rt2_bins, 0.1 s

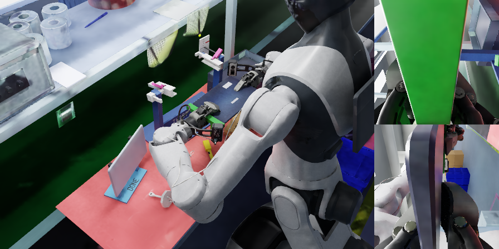R 282 -19 288, 5 100 0, 0 0 -100, 9. L 282 111 282, -5 -100 4, 0 -4 -100, 9. Camera -311 890 1140, 49 -52 -69, -73 -69 0

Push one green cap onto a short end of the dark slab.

0 128 128 129 128 128 128 180 129 128 127 129 128 129 255
